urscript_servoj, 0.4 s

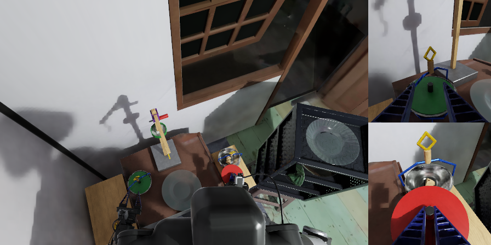R joints -4 -45 61 -110 52 57 12, 334 -208 129, 88 -1 -47, -3 -100 -3, 15. L joints 5 49 -66 -67 -113 78 -77, 258 333 154, 99 -17 0, -17 -99 0, 47. Camera 48 59 1342, 46 -1 -89, -4 -100 -1
servoj([-0.0638, -0.7939, 1.0666, -1.9128, 0.9157, 0.9927, 0.2117]) # right
rq_move(219) # right
servoj([0.0926, 0.8603, -1.1593, -1.1635, -1.9787, 1.3643, -1.3449]) # left
rq_move(138) # left

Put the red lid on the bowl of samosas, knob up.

servoj([-0.0627, -0.7373, 1.0111, -1.8322, 0.8956, 0.9982, 0.1838]) # right
rq_move(255) # right
rq_move(137) # left
